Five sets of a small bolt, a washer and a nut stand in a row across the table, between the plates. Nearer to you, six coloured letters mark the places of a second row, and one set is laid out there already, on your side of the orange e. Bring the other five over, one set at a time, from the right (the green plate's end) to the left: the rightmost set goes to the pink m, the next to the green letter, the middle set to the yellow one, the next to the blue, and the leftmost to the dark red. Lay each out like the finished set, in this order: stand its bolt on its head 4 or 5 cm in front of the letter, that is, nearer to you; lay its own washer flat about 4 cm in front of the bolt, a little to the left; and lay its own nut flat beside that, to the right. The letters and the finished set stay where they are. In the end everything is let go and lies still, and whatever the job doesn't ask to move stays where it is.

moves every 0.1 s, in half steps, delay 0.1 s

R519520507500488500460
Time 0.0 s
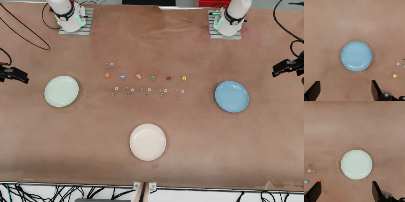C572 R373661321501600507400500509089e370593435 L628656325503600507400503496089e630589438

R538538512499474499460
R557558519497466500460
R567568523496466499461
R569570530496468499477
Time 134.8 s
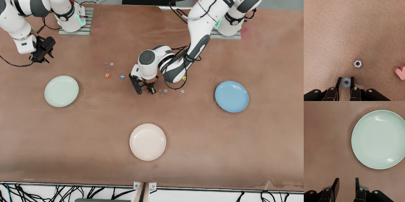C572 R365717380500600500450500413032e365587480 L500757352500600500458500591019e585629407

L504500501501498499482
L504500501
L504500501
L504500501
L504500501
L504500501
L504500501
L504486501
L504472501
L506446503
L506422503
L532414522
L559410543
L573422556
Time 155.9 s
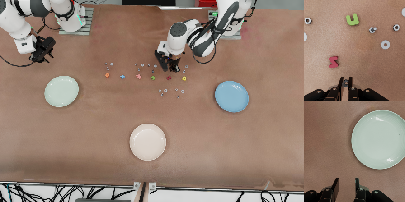C572 R365717380500600500450500413032e365587480 L537748383501600501457500590012e605599427

L582484551
L572492547
L555494536
L532506522
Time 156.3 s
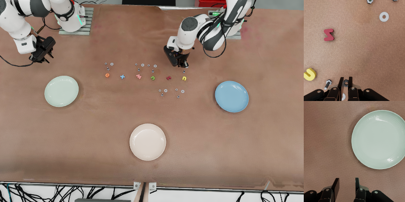C572 R365717380500600500450500413032e365587480 L547749389501600501457500590012e608595432

L514512508
L504512498
L500514492
L496518490
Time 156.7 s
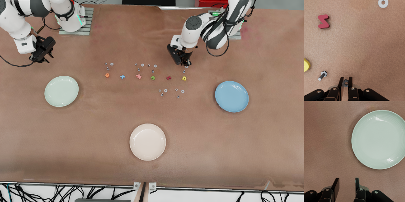C572 R365717380500600500450500413032e365587480 L551752392500600501457499590012e609595432

L491520492
L489522492
L487522493
L484518493
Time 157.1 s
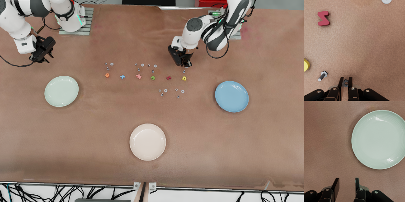C572 R365717380500600500450500413032e365587480 L552755392500600501458499591012e608596430

L483516492
L483510492
L483508489
L481506488
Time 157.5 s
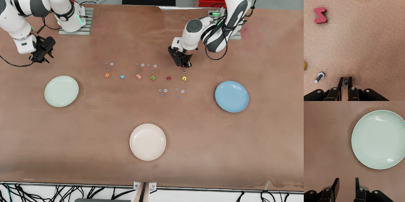C572 R365717380500600500450500413032e365587480 L552756393500600501458499591012e608597429

L481504488
L481502488
L481502488
L481502488
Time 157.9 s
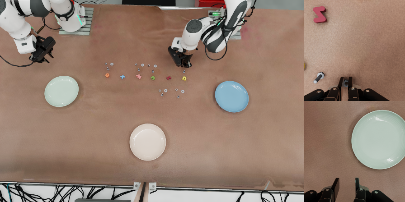C572 R365717380500600500450500413032e365587480 L552757393500600501458499591012e607597428

L483502489
L490504493
L497502497
hold
